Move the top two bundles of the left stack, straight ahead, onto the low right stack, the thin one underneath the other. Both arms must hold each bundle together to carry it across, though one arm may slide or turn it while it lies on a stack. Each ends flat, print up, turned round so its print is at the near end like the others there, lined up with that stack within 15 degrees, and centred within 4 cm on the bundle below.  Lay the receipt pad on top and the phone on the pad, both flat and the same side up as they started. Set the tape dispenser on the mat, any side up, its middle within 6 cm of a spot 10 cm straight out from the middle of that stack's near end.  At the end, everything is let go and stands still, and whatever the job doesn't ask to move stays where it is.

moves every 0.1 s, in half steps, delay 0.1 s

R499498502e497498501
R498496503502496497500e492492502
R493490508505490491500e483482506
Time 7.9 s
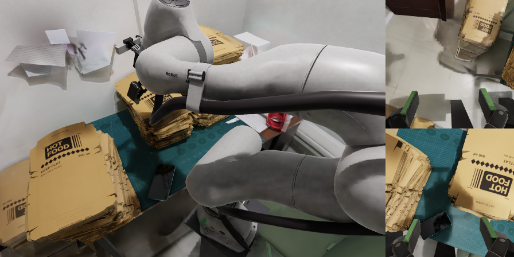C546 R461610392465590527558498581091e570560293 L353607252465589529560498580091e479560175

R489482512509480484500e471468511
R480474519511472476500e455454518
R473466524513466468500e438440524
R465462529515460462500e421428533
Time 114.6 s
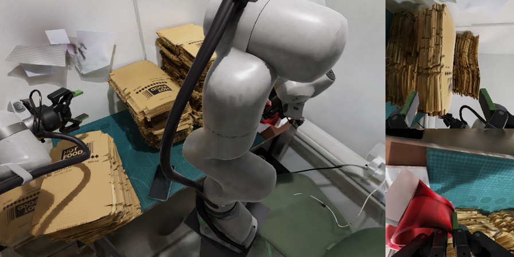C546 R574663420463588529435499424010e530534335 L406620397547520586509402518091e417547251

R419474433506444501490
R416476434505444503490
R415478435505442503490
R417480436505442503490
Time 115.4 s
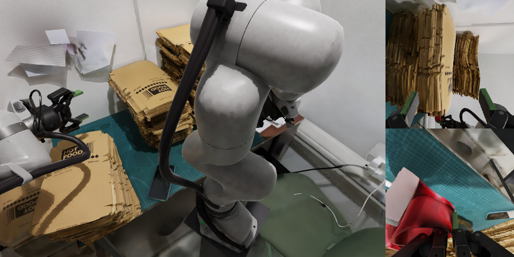C546 R555662405452588505486498401010e524534327 L406620397547520586509402518091e417547251

R409490437506442501490
R407494438506442501490
R405496437503442502490
R404500438503442502490
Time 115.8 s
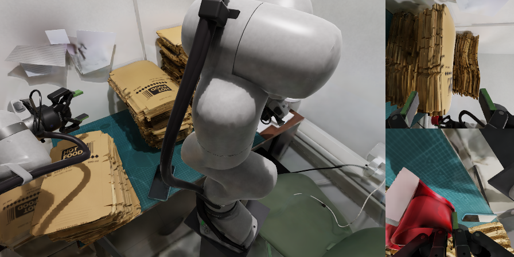C546 R545662400452588493511498401010e522534324 L406620397547520586508402518091e417547251

R403504440503442502490
R401510443503444502490
R399516447503446502490
R420514454503458502490
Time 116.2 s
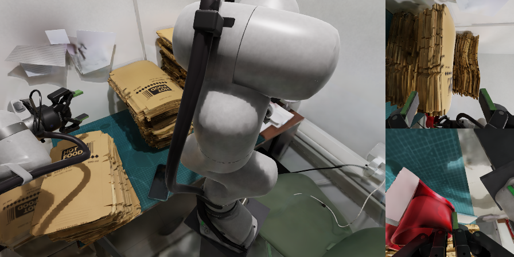C546 R529666393456587479540498408010e520534321 L406620397547520586508402518091e417547251

R426524460503462502490
R428534466505464503490
R424544468505464503490
R428562473505470503490
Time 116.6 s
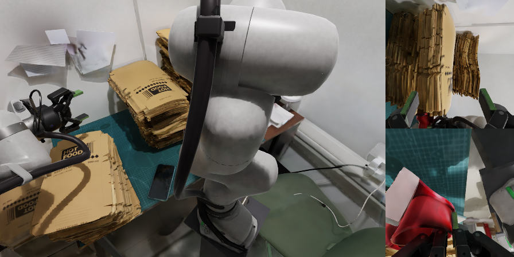C546 R520670390462588472556498417010e520534323 L406620397547520586508402518091e417547251

R435578477504478505490
R443590479503482506490
R458574481500488507490
R470564483498492508490
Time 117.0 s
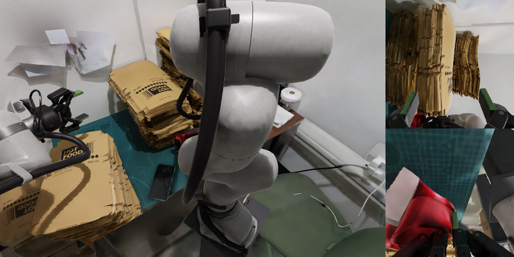C546 R513681388465589470563498423010e521534329 L406620397547520586508402518091e417547251

R479556488498496508490
R483552493500498507490
R485550494500498507490
R485534494500498507490
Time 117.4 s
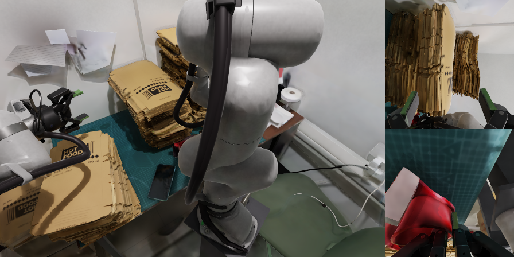C546 R513688388465588469564499423010e523534338 L406620397547520586508402518091e417547251

R485522494499498506490
R484514491500500504540
R485514489500500504540
R485514489500500504540
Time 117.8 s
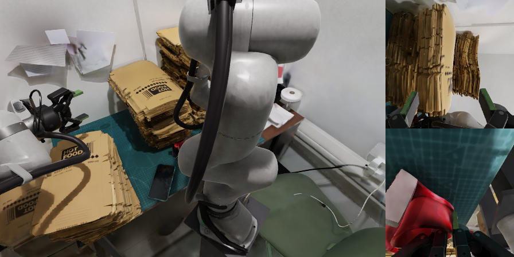C546 R513689388465588469565499424022e523535341 L406620397547520586508402518091e417547251

R485512489500500504530
R490508490500500504517
R495504493
R499500495
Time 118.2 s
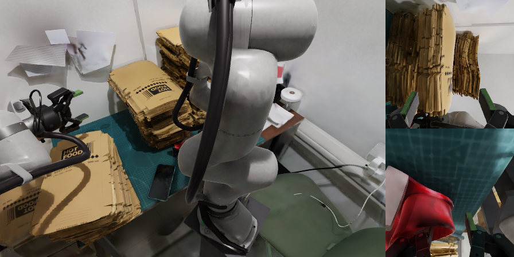C546 R511691387463587468565500424052e523535343 L406620397547520586508402518091e417547251

R500498496
R501496498
R501496498
R503496499
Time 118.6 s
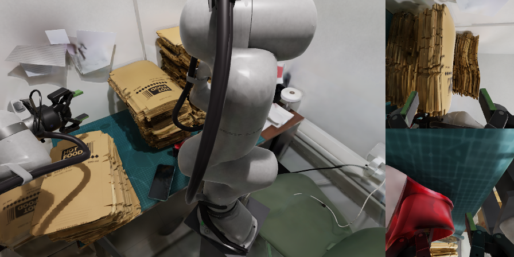C546 R511691387463587469565500424052e523535341 L406620397547520586508402518091e417547251

R503496499
R503496499
R507466504
R513436510
R520408514
R529388519499500497500
R546370536505502487500
R560362548509504480500
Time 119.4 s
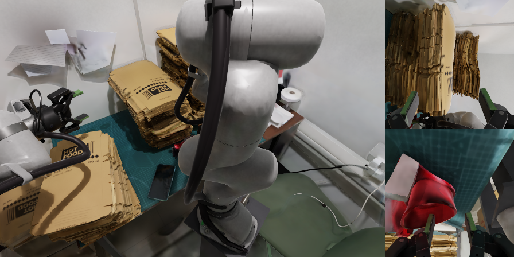C546 R514677391463588471566503425052e521534329 L406620397547520586508402518091e417547251

R551396536508504482500
R536432518502504488500
R523466499498504492500
R518486492492502493500
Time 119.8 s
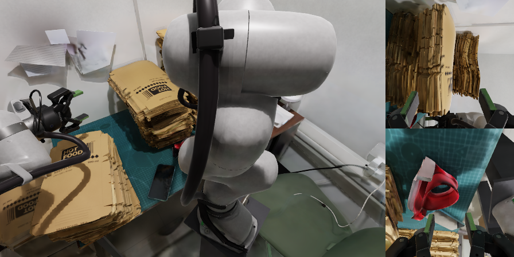C546 R517667396467591477566505425052e518535318 L406620397547520586508402518091e417547251

R518494489490502494500
R518494489490502494500
R515494495493504496500
R509494500
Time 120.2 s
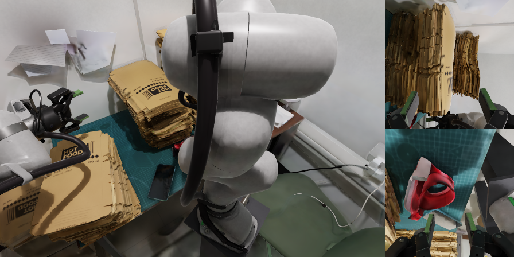C546 R519667394469591474565501424052e518535317 L406620397547520586508402518091e417547251

R504494505
R501496505
R500498504
hold
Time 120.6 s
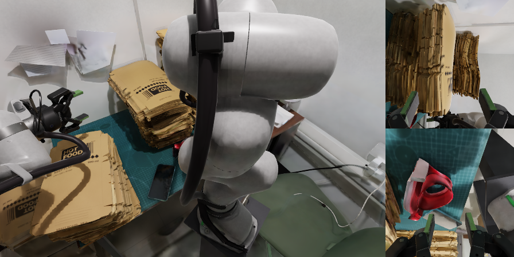C546 R519666395469591474564500423052e518535317 L406620397547520586508402518091e417547251

hold
hold
hold
R523502520503500495490
R544500539508502491490
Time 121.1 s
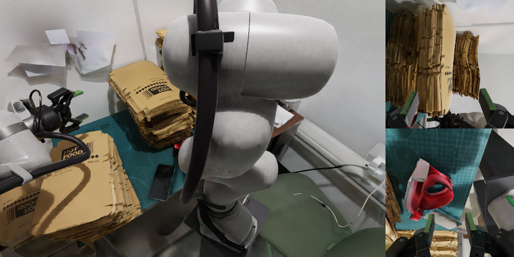C546 R520666395469592474565500424051e518535318 L406620397547520586508402518091e417547251

R565498560512504486491
R553502553510504490500
R555504557511504488490
R558506561511504485490
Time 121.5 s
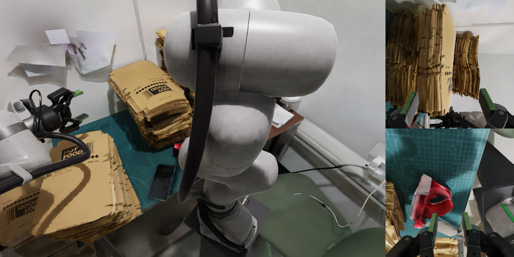C546 R529664402475595480563500422037e519535321 L406620397547520586508402518091e417547251

R569506569513506485491
R552506555511504488500
R553508556511504488491
R558510561512504486491
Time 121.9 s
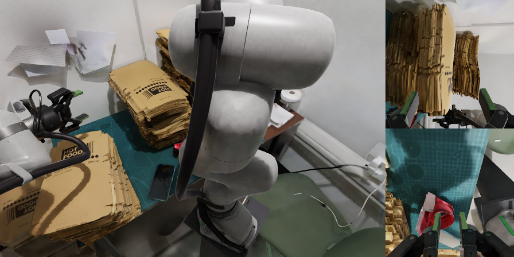C546 R538664410482597485561499421027e520534325 L406620397547520586508402518091e417547251

R567508568513506485492
R552508555511504488500
R555512557510504487491
R559514561511504485491
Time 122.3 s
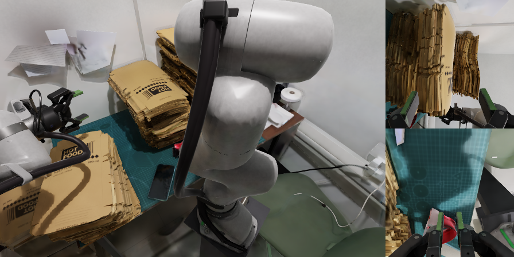C546 R545664417487599490560499420023e522534330 L406620397547520586508402518091e417547251

R569516569514504483492
R552514555511504488500
R553518556511504488493
R558520561512504486493
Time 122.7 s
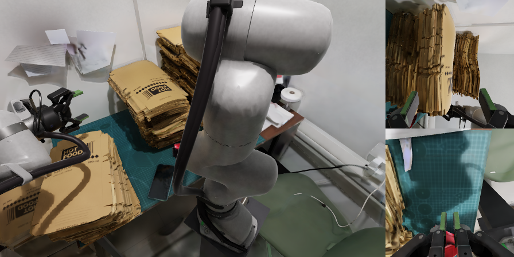C546 R555666425495600496558499418011e525534336 L406620397547520586508402518091e417547251

R566520570514504483494
R549518556512502486500
R551524557511502488495
R555528561512502486495
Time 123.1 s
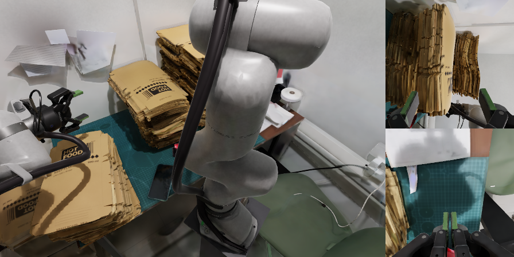C546 R563668432502600500557499418007e528535342 L406620397547520586508402518091e417547251

R565532567513504485495
R547526555509504489500
R547534555508502491500
R550538561510502490500
